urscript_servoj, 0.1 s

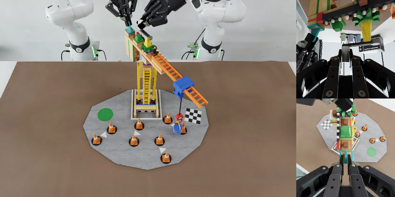R joints 31 -43 12 -137 2 128 11, 331 -87 399, 46 29 -84, 53 -85 -1, 10. L joints -7 -23 -28 -118 -59 126 -109, 412 -37 450, 15 -78 -61, 98 18 1, 17. Camera 1055 -45 890, -59 4 -81, 3 100 3
servoj([0.5423, -0.7460, 0.2023, -2.3931, 0.0322, 2.2365, 0.1911]) # right
rq_move(226) # right
servoj([-0.1196, -0.3997, -0.4862, -2.0547, -1.0357, 2.1942, -1.9082]) # left
rq_move(206) # left

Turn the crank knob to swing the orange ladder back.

rq_move(225) # right
servoj([-0.1041, -0.3045, -0.5255, -1.9733, -0.9900, 2.2391, -1.9635]) # left
rq_move(237) # left
